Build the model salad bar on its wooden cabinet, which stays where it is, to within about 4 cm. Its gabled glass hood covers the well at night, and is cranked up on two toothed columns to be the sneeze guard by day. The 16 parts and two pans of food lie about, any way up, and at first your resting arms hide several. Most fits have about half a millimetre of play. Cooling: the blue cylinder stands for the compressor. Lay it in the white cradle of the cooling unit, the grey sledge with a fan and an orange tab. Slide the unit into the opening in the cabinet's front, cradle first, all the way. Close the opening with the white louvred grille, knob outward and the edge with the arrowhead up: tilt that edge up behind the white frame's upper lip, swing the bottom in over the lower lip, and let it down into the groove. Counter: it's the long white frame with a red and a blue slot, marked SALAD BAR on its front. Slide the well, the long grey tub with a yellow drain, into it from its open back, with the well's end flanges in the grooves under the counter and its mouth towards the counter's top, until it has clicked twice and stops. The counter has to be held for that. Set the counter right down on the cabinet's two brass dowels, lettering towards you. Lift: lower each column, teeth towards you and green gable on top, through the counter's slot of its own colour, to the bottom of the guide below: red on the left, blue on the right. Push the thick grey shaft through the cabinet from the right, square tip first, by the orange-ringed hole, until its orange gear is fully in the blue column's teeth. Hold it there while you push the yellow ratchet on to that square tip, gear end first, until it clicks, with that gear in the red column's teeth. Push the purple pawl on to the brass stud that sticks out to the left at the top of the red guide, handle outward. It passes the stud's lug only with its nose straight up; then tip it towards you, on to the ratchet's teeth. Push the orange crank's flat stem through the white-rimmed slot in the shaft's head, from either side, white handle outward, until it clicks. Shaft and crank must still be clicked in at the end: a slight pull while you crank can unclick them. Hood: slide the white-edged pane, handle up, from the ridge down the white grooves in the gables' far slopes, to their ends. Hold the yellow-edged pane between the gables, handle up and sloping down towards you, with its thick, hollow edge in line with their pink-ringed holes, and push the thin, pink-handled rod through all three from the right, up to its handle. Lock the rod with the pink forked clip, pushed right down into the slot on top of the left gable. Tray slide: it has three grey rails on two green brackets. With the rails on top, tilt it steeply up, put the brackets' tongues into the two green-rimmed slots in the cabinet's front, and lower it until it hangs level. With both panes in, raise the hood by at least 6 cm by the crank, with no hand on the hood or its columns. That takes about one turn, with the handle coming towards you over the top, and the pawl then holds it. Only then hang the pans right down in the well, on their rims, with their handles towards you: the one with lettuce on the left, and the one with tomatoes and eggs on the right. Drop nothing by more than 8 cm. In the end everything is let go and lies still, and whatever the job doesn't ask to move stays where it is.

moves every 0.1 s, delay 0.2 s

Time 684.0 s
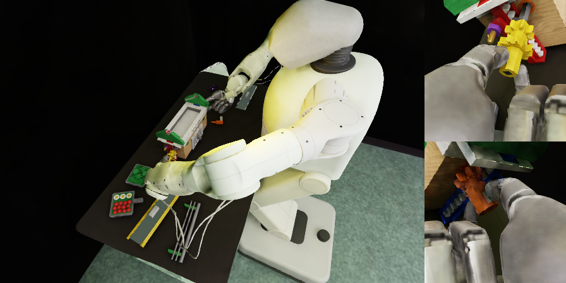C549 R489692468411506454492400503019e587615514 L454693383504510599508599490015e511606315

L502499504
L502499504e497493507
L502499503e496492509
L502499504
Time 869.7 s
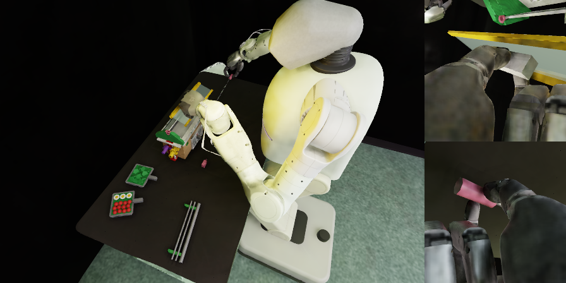C549 R529705560493599485590500457014e604613518 L481650428497571570409469527012e547666326

R482463488497500495490
R486470489497501495490
R488475489498501496490
R490477489498500496490
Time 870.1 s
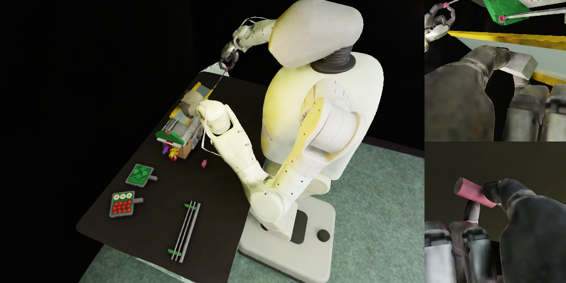C549 R522688554502598479589489456014e605606519 L481650428497571570409469527012e547666326

R491477489498500495490
R488469482498500492490
R486460476498500489490
R491475485499500493490
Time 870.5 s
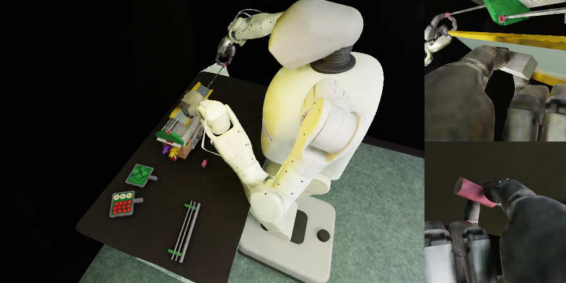C549 R517678549509597476588481456014e603603519 L481650428497571570409469527012e547666326

R497494496
hold
hold
hold
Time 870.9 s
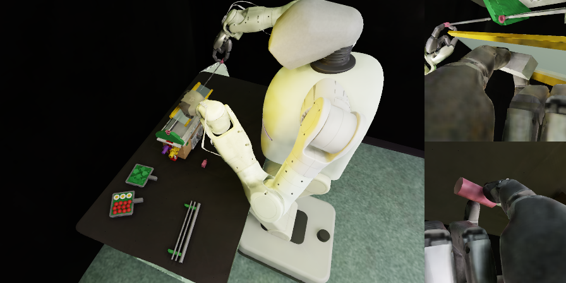C549 R514669544517595475586473456014e600599518 L481650428497571570409469527012e547666326

R499500497
R498499495
R498499495
R499499496
R499499496
R499499496
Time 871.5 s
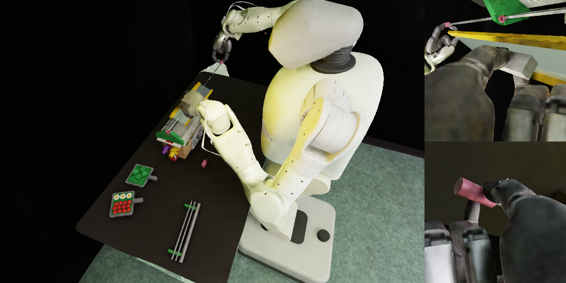C549 R514669542517595475586473456014e600599518 L481650428497571570409469527012e547666326

R499499497
R499499497
R499499497
R500499497
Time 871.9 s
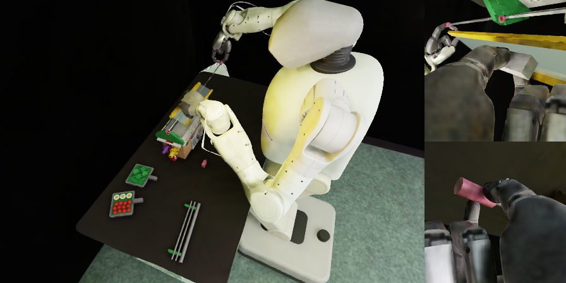C549 R513669540517595475586473456014e600599518 L481650428497571570409469527012e547666326

R500499497
R499499498
R499499498
R499500497
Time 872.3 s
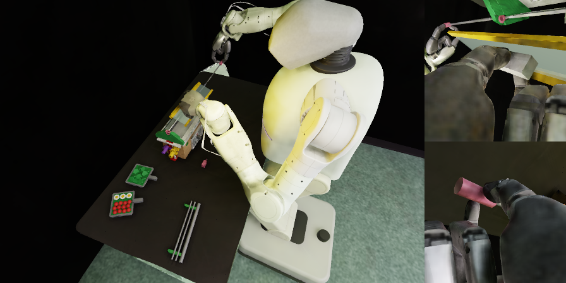C549 R513669539517595475586473456014e600599518 L481650428497571570409469527012e547666326

R499500497
R499499497
R499499497
hold
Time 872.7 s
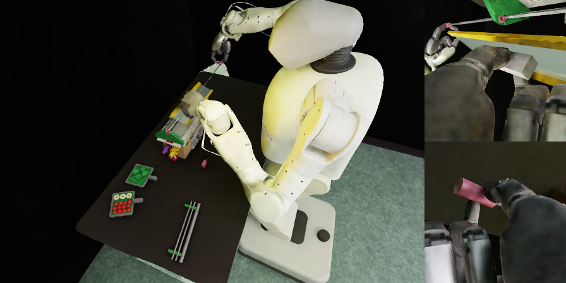C549 R512669538517595475586473456014e600599518 L481650428497571570409469527012e547666326

hold
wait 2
R500500499
R499500498
R499500497
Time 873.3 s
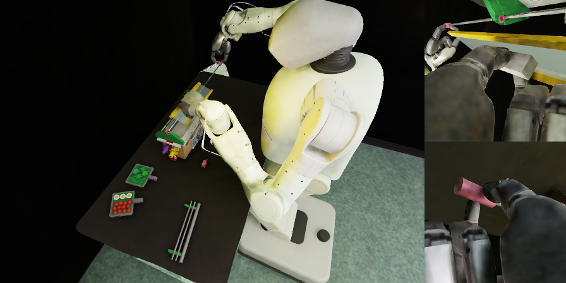C549 R512669537517595475586473456014e600599518 L481650428497571570409469527012e547666326

R499500497
R499500497
R499500497
R499501497
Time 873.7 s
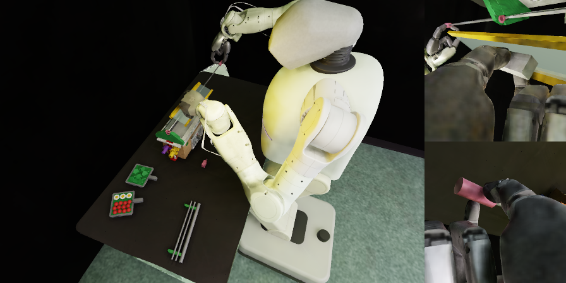C549 R512669536517595475586473456014e601599518 L481650428497571570409469527012e547666326

R499501497
R498500497
R498500497
R499500497
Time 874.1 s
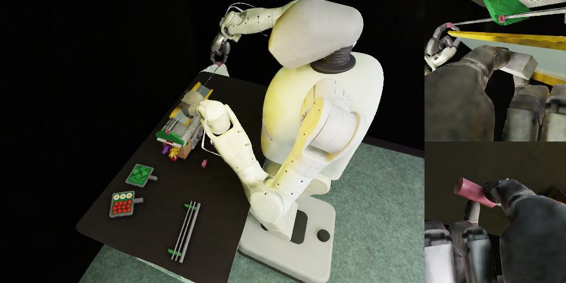C549 R511669535517595475586473456014e600599518 L481650428497571570409469527012e547666326

R499501497
hold
hold
hold
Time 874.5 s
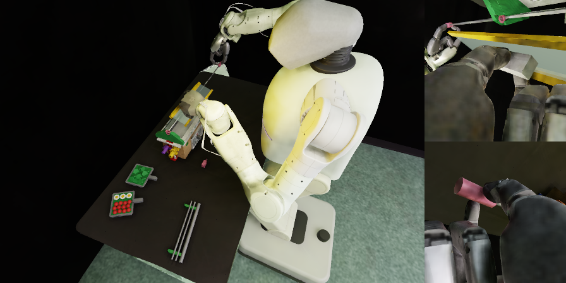C549 R511669534517595475586473456014e600599518 L481650428497571570409469527012e547666326

hold
L499505501
L497510502
L496511502501500500491
L497509502
L498508502
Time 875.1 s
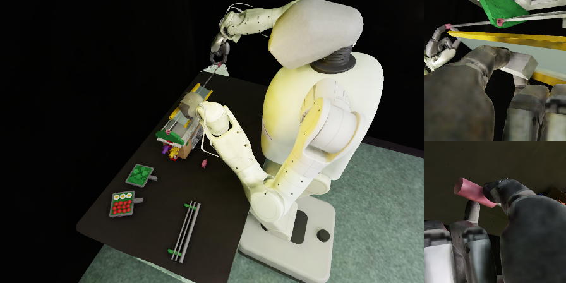C549 R511669534517595475586473456014e600599518 L480652429497571571409469527012e548666326

L498508501501500500491
L498508501
L498507501
L498506501e496497495
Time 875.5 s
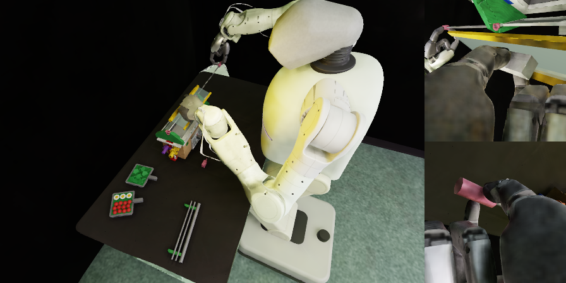C549 R511669534517595475586473456014e600599518 L479656429497570572409469527012e548666326

L498505501501500499491e495496494
L498503500
L498503501
L498504501
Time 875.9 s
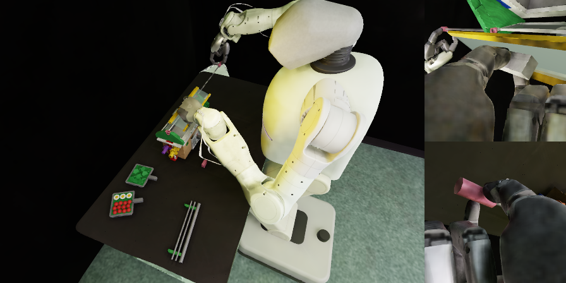C549 R511669534517595475586473456014e600599518 L479658430498569572409469526012e548665324

L499504501
L499503501
L499503501
L499503501
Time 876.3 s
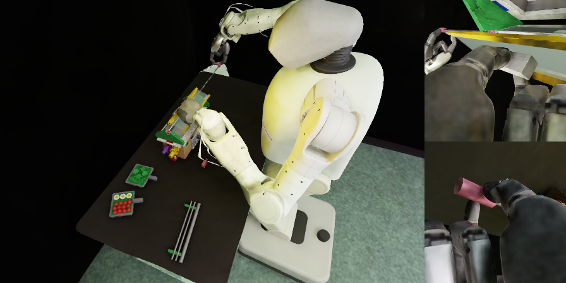C549 R511669534517595475586473456014e600599518 L478660430498569572409469526012e547665324

L499503501
L499503500e497497495
L499503500501500500491e497497495
L498503500
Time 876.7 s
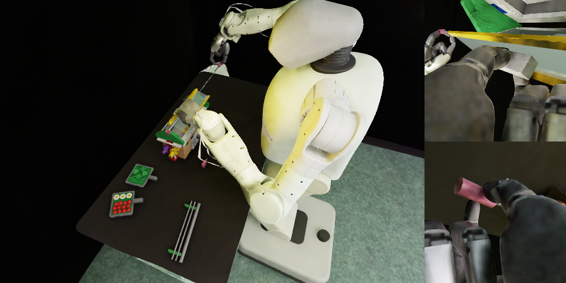C549 R511669534517595475586473456014e600599518 L478661430498569572409469526012e547665324

L499503501
L499503501
L499502501
hold
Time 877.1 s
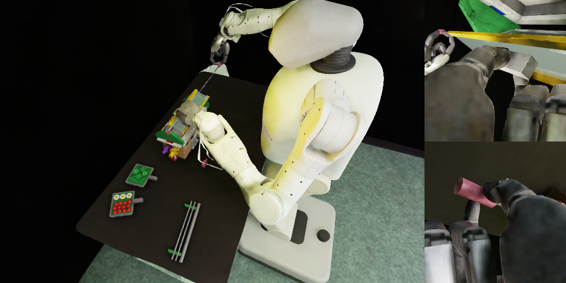C549 R511669534517595475586473456014e600599518 L477663430498569573408469526012e547665323

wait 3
L500501500
L500503500
L501504500501499500491
L501504500
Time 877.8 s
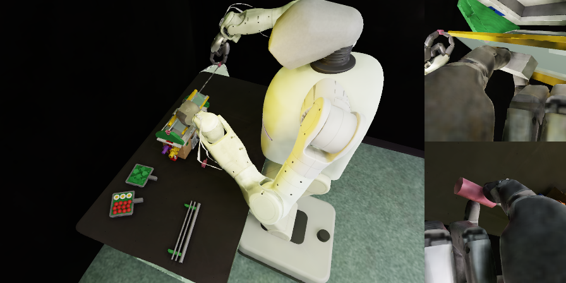C549 R511669534517595475586473456014e600599518 L477663431498569573409469526012e547665323

L500504500
L500504500
L500504500
L500503500
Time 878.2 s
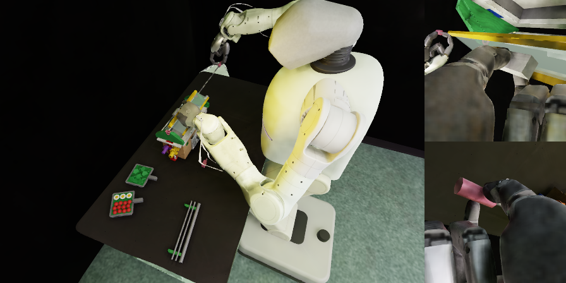C549 R511669534517595475586473456014e600599518 L477665431497568573408469525012e548665323

L501503499500499500491e498497495
L501504499e498497495
L499504499
L499503500
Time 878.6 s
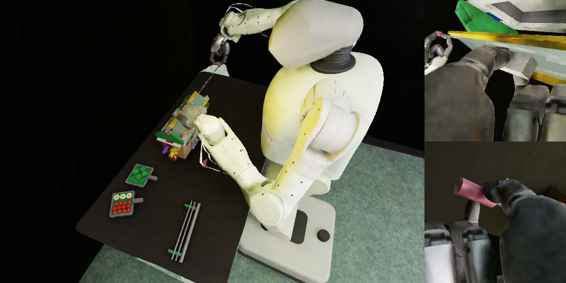C549 R511669534517595475586473456014e600599518 L477666431496568573408469524012e547665322

L500502499
L500503498
L499504498
L499503499
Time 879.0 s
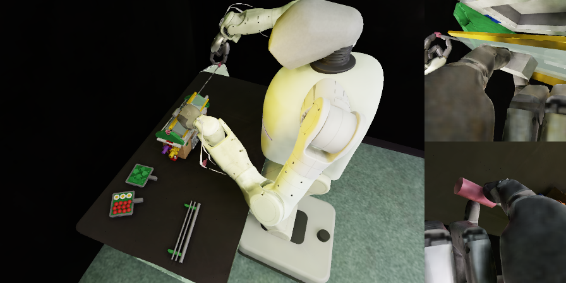C549 R511669534517595475586473456014e600599518 L477667430496568573408469524012e547665322

L500502499499499500491
L500503499
L500504500498500500491e496497496
L500504500e495496496
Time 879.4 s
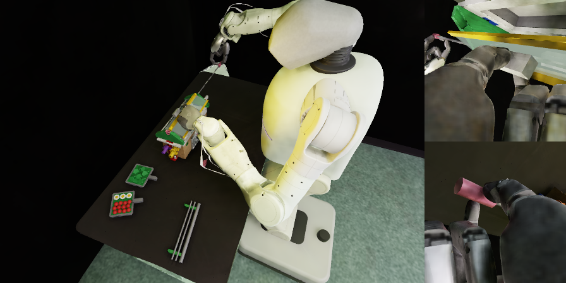C549 R511669534517595475586473456014e600599518 L477668430496568573408469524012e547665322

L499503499
L500503500499500501491
L501503500
L500504500499500500491
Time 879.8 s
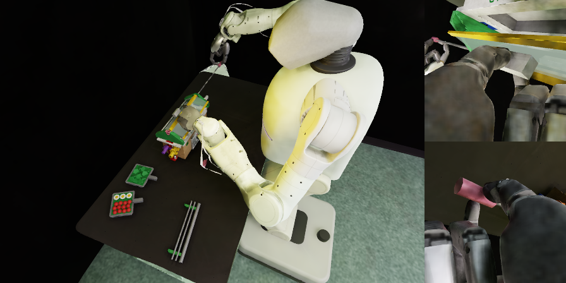C549 R511669534517595475586473456014e600599518 L477670430496570572408469524012e546664321

L500503499
hold
hold
hold
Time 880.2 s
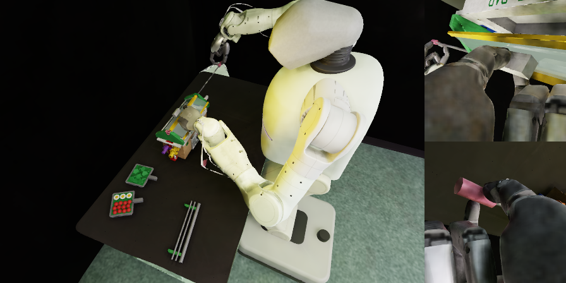C549 R511669534517595475586473456014e600599518 L477671430495570571408469525012e546664321

hold
L500502500
L500503500
L500502499
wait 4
R499500499
R499500498
R498501497
R498501497499500500490
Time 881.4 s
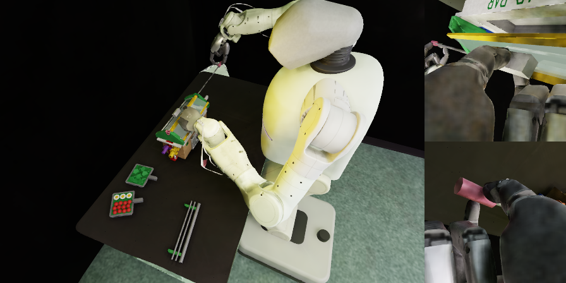C549 R511669533517595475586473456014e600599518 L477671430495570571408469525012e547664321

R499500498
R499500498
R499501497
R498501497
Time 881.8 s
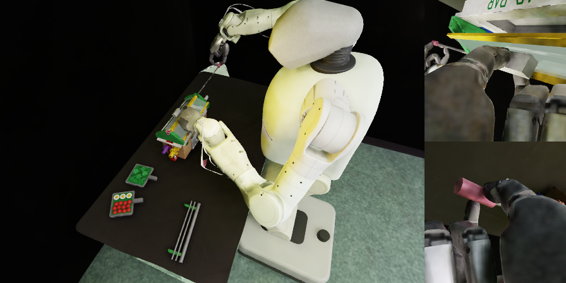C549 R510669532517595475586473457014e600599518 L477671430495570571408469525012e547664320

R498501497
hold
R499500498500499501490
R498500498
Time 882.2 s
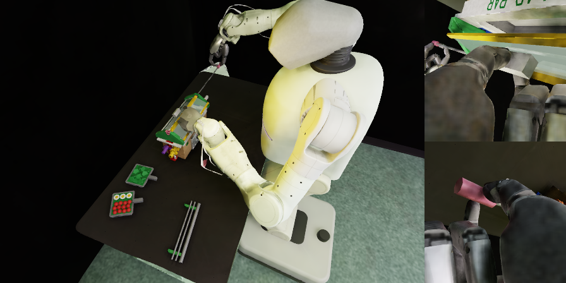C549 R510670531517595475586473457014e599599518 L477671430495571571408469525012e547664320

R498501497
R498501496
R499500498
hold
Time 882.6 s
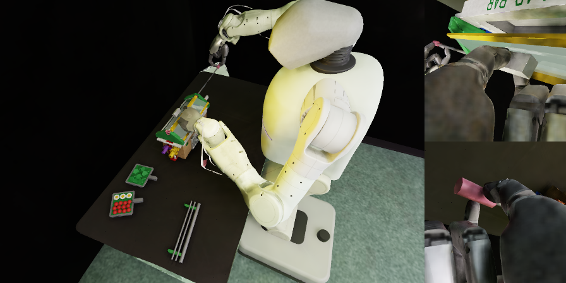C549 R509670531517595475586474457014e599599518 L477671430495571571408469525012e547664320

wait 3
R498500494
R495500488
R494500487
R495500487
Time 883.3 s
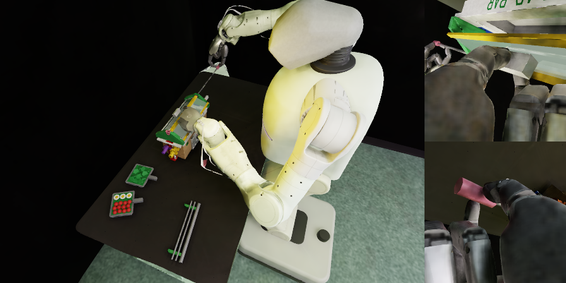C549 R508670529516595475587474457014e599599518 L477671430495570571408469525012e547664320

R497500492
R497501492
R496501489
R495500487
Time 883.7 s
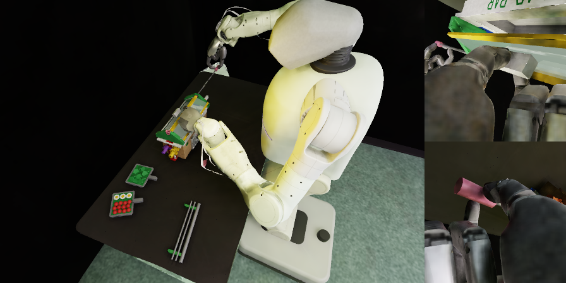C549 R506670524516595475587474458014e598599518 L477671430495570571408469525012e547664320

R495500487
R497500492
R497500493
R495500489
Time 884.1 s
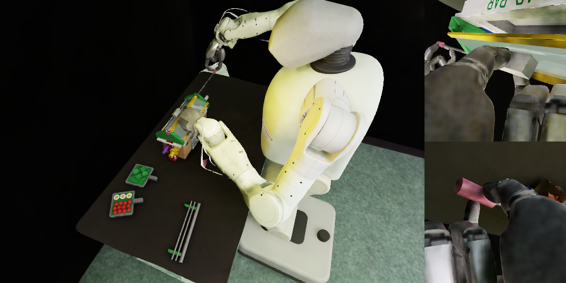C549 R504670519516595475587474457014e597600518 L477671430495570571408469525012e547664320

R495501486
R495501487
R497500491
R496500488
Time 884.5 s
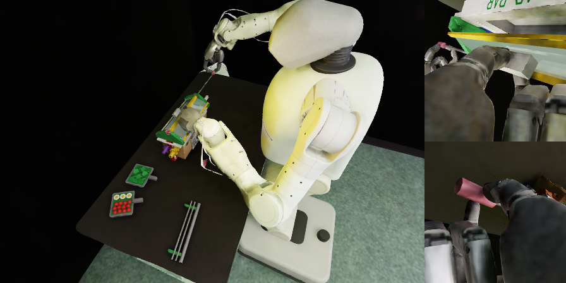C549 R502670515516596475586474457013e595600517 L477671430495570571408469525012e547664320

R495500488
R495500486
R495501487
R497501492
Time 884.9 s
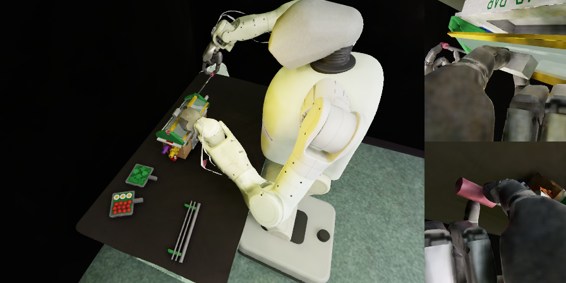C549 R500670510516595475587474457013e594600517 L477671430495570571408469525012e547664320

R497500491
R495500488
R494500486
R494501486
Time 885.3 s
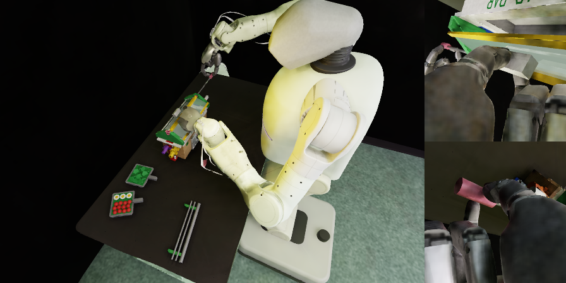C549 R499670506517595475586474457013e592600516 L477671430495570571408469525012e547664320

R497501491
R497500491
R495500489
R494501486
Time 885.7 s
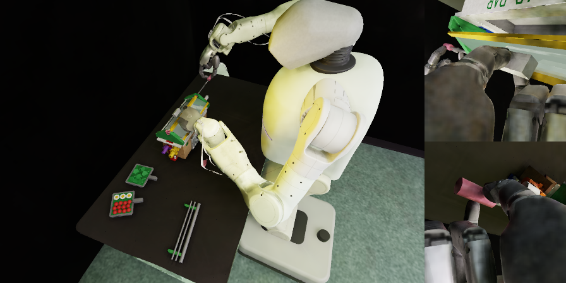C549 R497670502517595475586474457013e590600516 L477671430495570571408469525012e547664320

R495501486
R497500491
R497500491
R495500488
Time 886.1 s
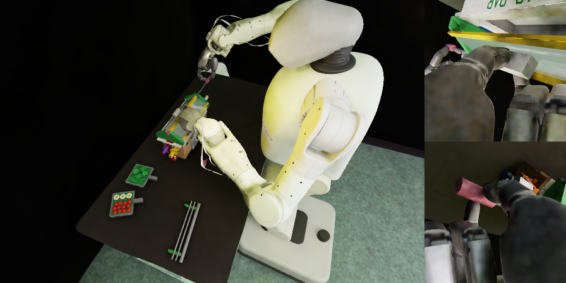C549 R495670497517595475586474457013e587600515 L477671430495570571408469525012e547664320

R494500486
R495501487
R497501492
R497500492
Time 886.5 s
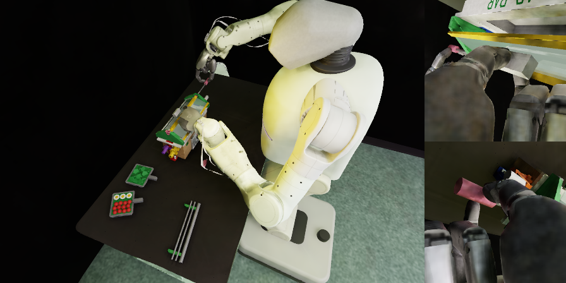C549 R493670492517595475587474457013e585600514 L477671430495570571408469525012e547664320

R496500490
R496500490
R496500492
R497501492
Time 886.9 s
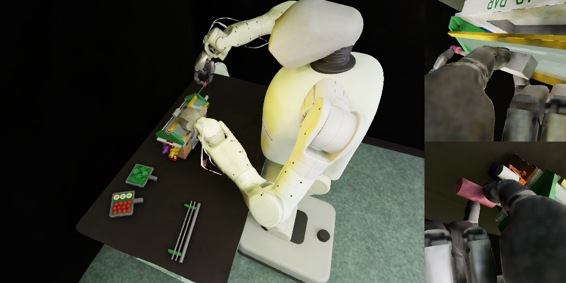C549 R491670488517595475587474457013e583600513 L477671430495570571408469525012e547664320

R497501493
R498500495
R498500495
R498500495
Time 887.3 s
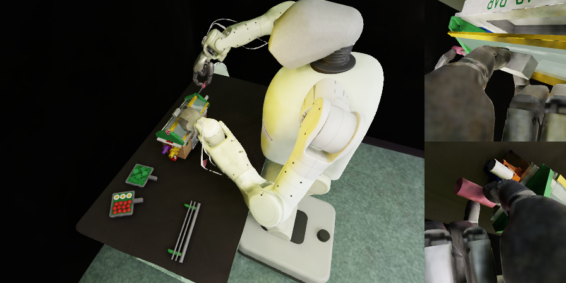C549 R490670486517595475587474457013e581601512 L477671430495570571408469525012e547664320

R498500495
R498500495
R498501496
R498501496e497494498
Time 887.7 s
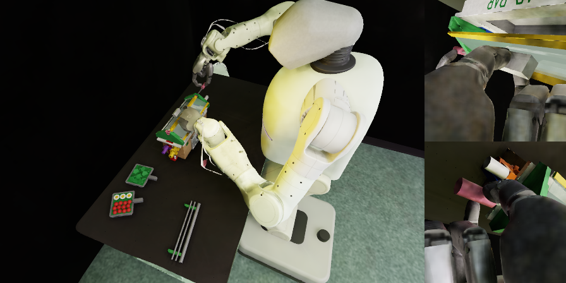C549 R489670484517595475587474457013e580600512 L477671430495570571408469525012e547664320

R499500496e497493498
R499500496
R499500497
R499500497
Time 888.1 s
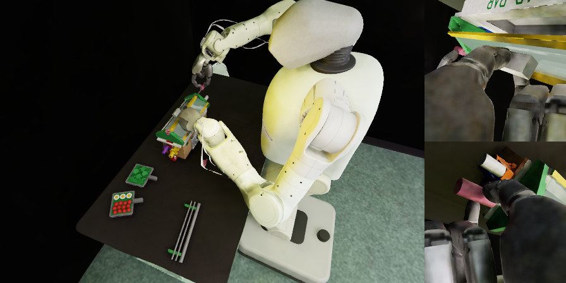C549 R488670482517595475587474457013e579599511 L477671430495570571408469525012e547664320

R499500497
R498500496
R498500496
R499500497
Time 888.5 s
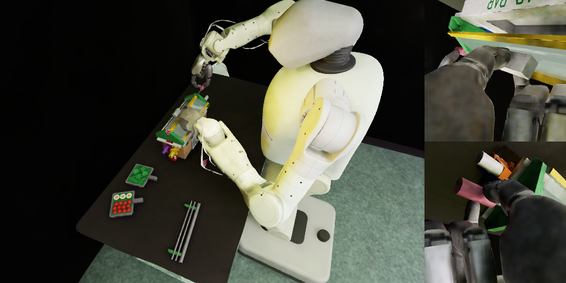C549 R488670481517595475587474457013e578599511 L477671430495570571408469525012e547664320

R499500497
R499500498e497493498
Re498493498
hold
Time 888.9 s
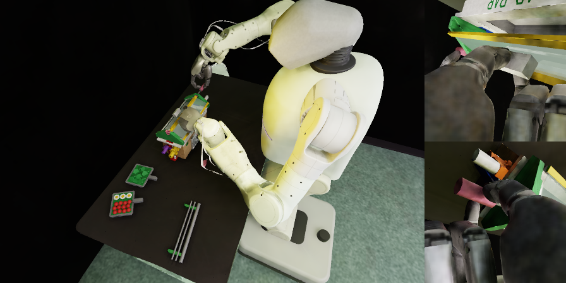C549 R487670480517595475587474457013e577599510 L477671430495570571408469525012e547664320

hold
hold
R499500498
R499500497
R499500497
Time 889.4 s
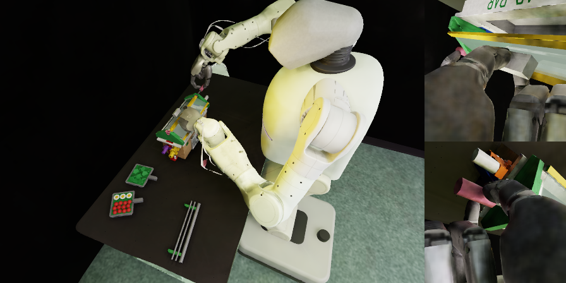C549 R487670479517595475587474457013e577597510 L477671430495570571408469525012e547664320

R498500497
R499500498
R499500498
R499500498
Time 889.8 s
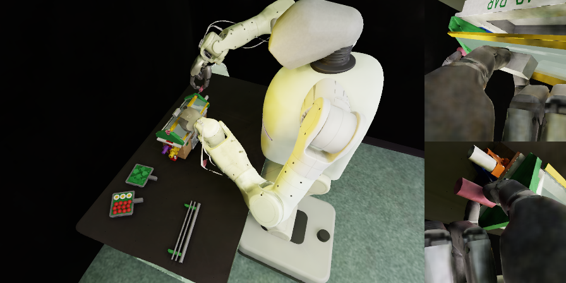C549 R487670478517595475587474458013e576597509 L477671430495570571408469525011e547664320

R499500497e497493497
R499500497e496492497
R499500498
R499501498
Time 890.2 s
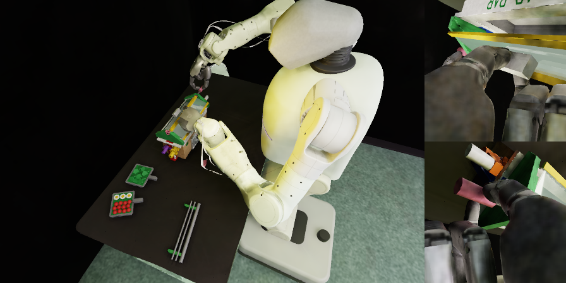C549 R486670477517595475586474457013e575596509 L477671430495570571408469525011e547664320

R499500497
R499500497
R499500497
R499500498e497493497
